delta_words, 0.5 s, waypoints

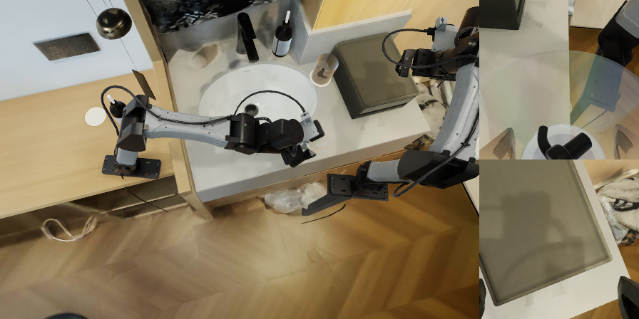R 501 659 471, 4 88 47, 100 0 -9, 98. L 205 752 281, 78 60 19, 31 -10 -94, 68. Camera 980, 1 95 30, 100 -2 0

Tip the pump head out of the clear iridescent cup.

R right 0 L right 78 down 18 away 10 tipnear 2 ccw 20 tipright 12 close 41
